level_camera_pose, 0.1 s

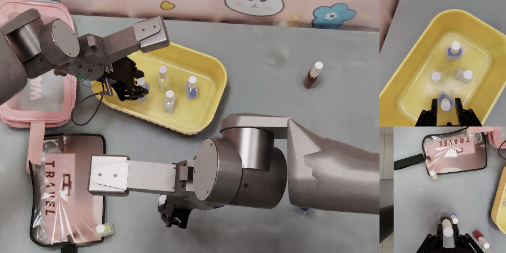R -36 767 121, -34 94 2, 9 1 100, 16. L -95 903 367, 46 88 12, 25 0 -97, 29. Camera 966, 0 95 30, 100 0 0
R491692280466594502509501600016 L476726342546588512525500403029

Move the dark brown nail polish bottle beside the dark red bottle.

R498689286466594503510500599005 L476726342546588512525500403030
